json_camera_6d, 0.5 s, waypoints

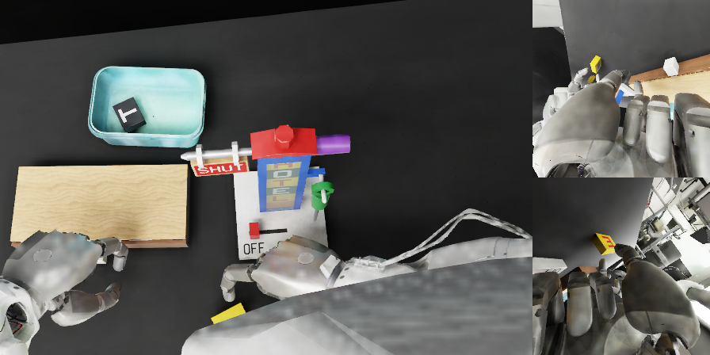R -36 180 809, -58 52 62, 47 84 -27, 29, tips -46 -77 197, -44 -114 198, -24 -79 96, -4 -83 91, 16 -88 80. L -197 133 795, 34 28 90, -2 -95 31, 15, tips -41 82 194, -41 104 193, -25 76 99, -5 79 94, 14 82 84. Camera 871, 0 -31 -95
{"right": {"position": [-0.036, 0.180, 0.809], "rotation": [0.667, -0.135, 0.733, 0.467, 0.842, -0.270], "gripper": 0.029, "thumb": [-0.046, -0.077, 0.197], "index": [-0.044, -0.114, 0.198], "middle": [-0.024, -0.079, 0.096], "ring": [-0.004, -0.083, 0.091], "little": [0.016, -0.088, 0.080]}, "left": {"position": [-0.197, 0.133, 0.795], "rotation": [-0.941, 0.124, 0.316, -0.021, -0.951, 0.310], "gripper": 0.015, "thumb": [-0.041, 0.082, 0.194], "index": [-0.041, 0.104, 0.193], "middle": [-0.025, 0.076, 0.099], "ring": [-0.005, 0.079, 0.094], "little": [0.014, 0.082, 0.084]}}

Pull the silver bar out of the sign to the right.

{"right": {"position": [-0.027, 0.167, 0.787], "rotation": [0.670, -0.137, 0.729, 0.466, 0.843, -0.270], "gripper": 0.032, "thumb": [-0.046, -0.077, 0.197], "index": [-0.044, -0.114, 0.198], "middle": [-0.024, -0.079, 0.096], "ring": [-0.004, -0.083, 0.091], "little": [0.016, -0.088, 0.080]}, "left": {"position": [-0.198, 0.133, 0.795], "rotation": [-0.941, 0.124, 0.316, -0.022, -0.951, 0.308], "gripper": 0.016, "thumb": [-0.041, 0.083, 0.193], "index": [-0.041, 0.104, 0.193], "middle": [-0.025, 0.076, 0.099], "ring": [-0.005, 0.079, 0.094], "little": [0.014, 0.082, 0.084]}}
